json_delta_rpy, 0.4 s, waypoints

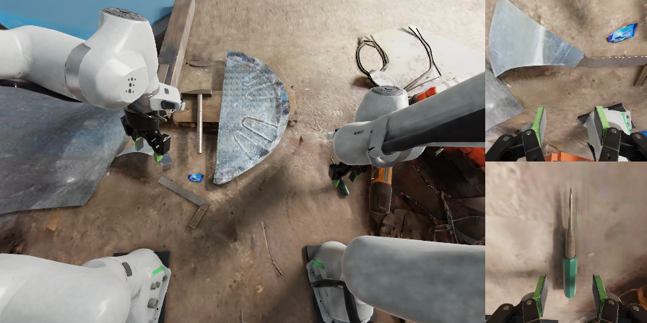R 268 -372 25, -33 -7 -94, 21 -98 0, 59. L 330 252 162, -31 21 -93, -53 -85 -1, 64. Camera 71 -1 710, 38 -3 -93, -3 -100 2

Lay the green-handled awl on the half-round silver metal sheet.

{"right": {"position": {"x": 3.5, "y": 0.4, "z": -10.0}, "rotation": {"roll": 0.4, "pitch": 0.1, "yaw": -0.6}, "grip": 0.16}, "left": {"position": {"x": -119.8, "y": -84.3, "z": -54.8}, "rotation": {"roll": -1.4, "pitch": -0.9, "yaw": 1.0}}}
